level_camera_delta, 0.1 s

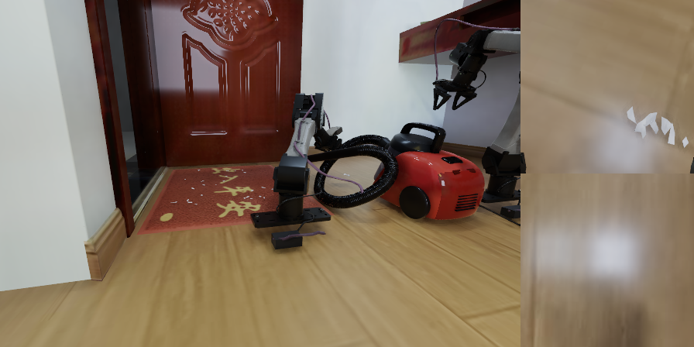R 736 -13 1032, -11 89 45, 97 0 25, 90. L 353 190 1196, 64 65 41, 56 -2 -83, 69. Camera 306, 0 24 97, 100 0 0

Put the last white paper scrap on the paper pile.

R500500500 L494510501499498503501
